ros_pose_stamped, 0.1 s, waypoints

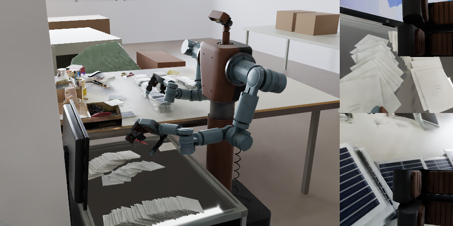R 280 -425 156, 56 -2 -83, 47 83 29, 145, tips -79 -43 124, -125 -204 91, -101 -217 86, -14 -81 62, 5 -92 53. L 519 184 78, 52 35 -78, 66 -74 10, 125, tips -79 55 119, -109 195 101, -84 206 98, -12 83 61, 8 92 53. Camera 942 1738 838, -32 -88 -34, -94 34 0
right_pose: {position: {x: 0.2798, y: -0.4253, z: 0.1561}, orientation: {x: 0.281, y: 0.914, z: 0.074, w: 0.282}}
right_gripper: {position: 0.1447}
right_thumb: {thumb_x: -0.0788, thumb_y: -0.0427, thumb_z: 0.1236}
right_index: {index_x: -0.1254, index_y: -0.2036, index_z: 0.0914}
right_middle: {middle_x: -0.1005, middle_y: -0.2171, middle_z: 0.0859}
right_ring: {ring_x: -0.0141, ring_y: -0.0815, ring_z: 0.0617}
right_little: {little_x: 0.0054, little_y: -0.0918, little_z: 0.0527}
left_pose: {position: {x: 0.5189, y: 0.1838, z: 0.0776}, orientation: {x: -0.875, y: -0.353, z: -0.323, w: 0.071}}
left_gripper: {position: 0.1247}
left_thumb: {thumb_x: -0.0793, thumb_y: 0.0545, thumb_z: 0.1186}
left_index: {index_x: -0.1092, index_y: 0.1947, index_z: 0.1006}
left_middle: {middle_x: -0.0835, middle_y: 0.2056, middle_z: 0.0975}
left_ring: {ring_x: -0.0122, ring_y: 0.0827, ring_z: 0.0613}
left_little: {little_x: 0.0082, little_y: 0.0918, little_z: 0.0532}

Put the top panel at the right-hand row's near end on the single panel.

right_pose: {position: {x: 0.2800, y: -0.4253, z: 0.1564}, orientation: {x: 0.281, y: 0.914, z: 0.074, w: 0.283}}
right_middle: {middle_x: -0.1006, middle_y: -0.2171, middle_z: 0.0859}
left_pose: {position: {x: 0.5281, y: 0.1743, z: 0.0776}, orientation: {x: -0.874, y: -0.356, z: -0.324, w: 0.070}}
left_gripper: {position: 0.1260}
left_thumb: {thumb_x: -0.0792, thumb_y: 0.0545, thumb_z: 0.1186}
left_index: {index_x: -0.1093, index_y: 0.1949, index_z: 0.1005}
left_middle: {middle_x: -0.0836, middle_y: 0.2058, middle_z: 0.0974}
left_ring: {ring_x: -0.0121, ring_y: 0.0826, ring_z: 0.0609}
left_little: {little_x: 0.0082, little_y: 0.0917, little_z: 0.0529}
